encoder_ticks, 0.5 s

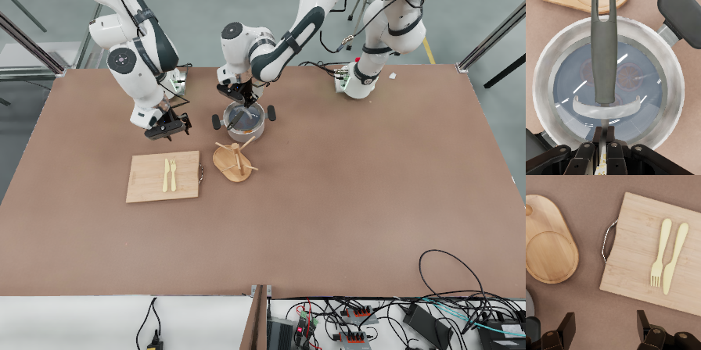R joints 15 -13 11 -145 3 134 3, 393 -323 215, 0 0 -100, 37 -93 0, 68. L joints -55 25 -19 -109 11 129 -47, 189 -59 144, -2 4 -100, -54 -84 -2, 9. Camera 828 27 939, -34 -2 -94, 0 100 -2
2224,1904,2177,403,2087,3568,2083,68,1420,2334,1833,813,2174,3514,1513,9

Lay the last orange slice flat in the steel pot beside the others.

2224,1905,2177,405,2087,3566,2084,68,1417,2366,1841,794,2195,3572,1495,0
